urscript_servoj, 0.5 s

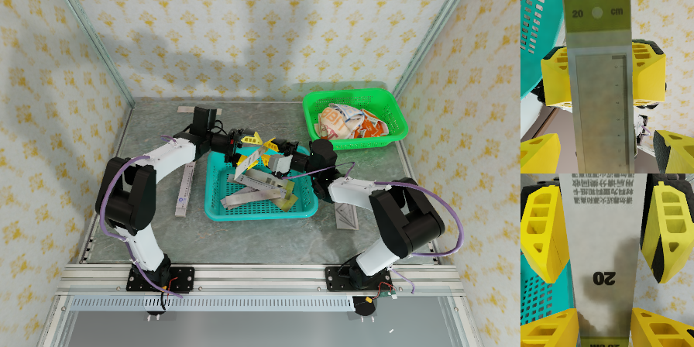R joints 26 94 41 48 -37 -60, 346 -19 195, 43 90 -7, 52 -19 83, 34. L joints -16 106 72 -4 81 -85, 327 11 216, -22 -97 -10, 51 -20 84, 60. Camera -112 3 855, 50 -1 -87, 0 -100 0
servoj([0.4575, 1.6340, 0.7098, 0.8320, -0.6524, -1.0461]) # right
rq_move(161) # right
servoj([-0.2868, 1.8478, 1.2520, -0.0672, 1.4071, -1.4840]) # left
rq_move(91) # left

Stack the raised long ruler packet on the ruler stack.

servoj([0.4598, 1.6342, 0.7082, 0.8311, -0.6512, -1.0504]) # right
rq_move(174) # right
servoj([-0.2859, 1.8568, 1.2510, -0.0634, 1.4097, -1.4937]) # left
rq_move(177) # left
